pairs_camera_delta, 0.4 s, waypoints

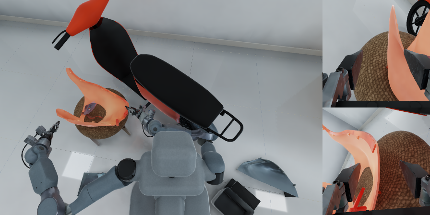R -250 -3 1262, -71 -45 54, 56 11 82, 55. L -743 119 1159, -16 -48 86, 72 -65 -23, 55. Camera 1587, -2 -47 -88

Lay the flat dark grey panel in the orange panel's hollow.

R: position x=+20 y=+35 z=-14 rotation rx=+0.1 ry=-0.6 rz=-0.5 grip=+15 | L: position x=+52 y=+108 z=+8 rotation rx=-6.4 ry=-12.2 rz=+15.2 grip=+7
